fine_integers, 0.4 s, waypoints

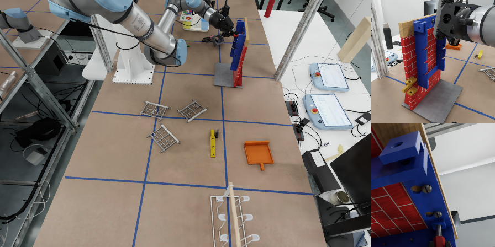R 631 -40 333, 73 -67 -15, -4 -26 96, 16. L 498 282 276, 41 -76 -50, -88 -47 0, 21. Camera 403 -1124 972, -2 58 -82, 100 6 1
63064,-4018,33285,17061,5338,7668,1613,49811,28178,27596,20179,-12036,11597,2117

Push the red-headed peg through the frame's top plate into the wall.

63195,-4115,33293,17049,5317,7664,25,49811,28180,27598,20177,-12036,11598,2059
